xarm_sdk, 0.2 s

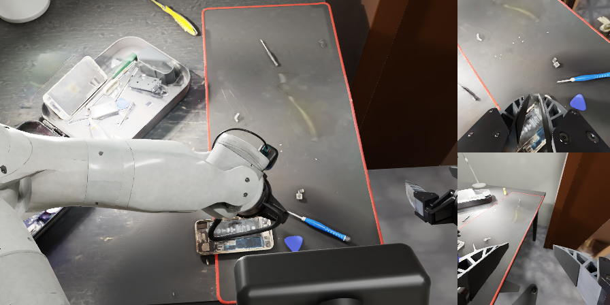R 354 -291 130, 78 24 -58, 29 -96 -2, 80. L 375 -1 47, 29 -24 -93, -64 -77 0, 16. Camera -38 73 910, 52 -3 -86, -6 -100 0
right.set_servo_cartesian([354.2, -290.9, 130.0, -178.5, -54.6, 15.6])
right.set_gripper_position(850)
left.set_servo_cartesian([375.2, -0.6, 47.3, -179.9, -22.0, -39.6])
left.set_gripper_position(175)

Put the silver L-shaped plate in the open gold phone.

left.set_servo_cartesian([363.2, 3.1, 45.6, -180.1, -21.7, -39.5])
left.set_gripper_position(145)
